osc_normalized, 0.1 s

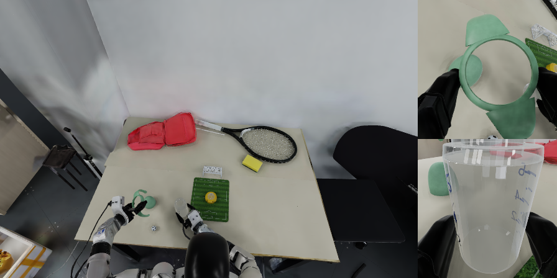R 311 134 45, 66 75 -8, 75 -66 0, 59. L 294 326 134, 81 -31 -49, -3 -87 49, 62. Camera -45 6 1042, 63 2 -78, 6 -100 2

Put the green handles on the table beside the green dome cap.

[0.002, -0.001, -0.002, 0.000, 0.000, 0.000, 0.56, 0.000, 0.000, 0.000, 0.000, 0.000, 0.000, 0.47]
